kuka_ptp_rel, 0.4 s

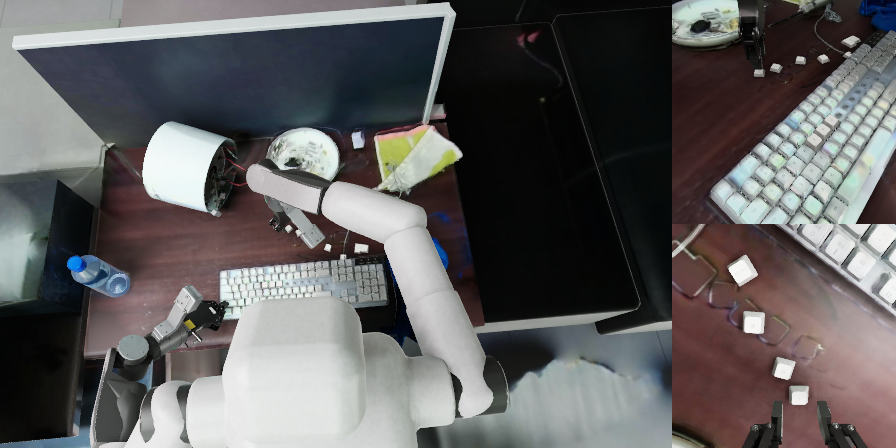R joints 81 -10 -111 -42 -33 -66 44, 447 77 39, -2 -1 -100, -57 82 0, 28. L joints 54 34 -22 -118 -10 8 -48, 246 250 33, 49 -57 -65, -76 -65 0, 0. Camera 5 -33 1188, 35 -2 -94, -9 -100 -2

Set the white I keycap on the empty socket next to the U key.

R: PTP_REL {A1 -5.02, A2 -0.51, A3 5.18, A4 3.27, A5 -8.32, A6 -1.30, A7 -0.81}
R: GRIP(29.0)
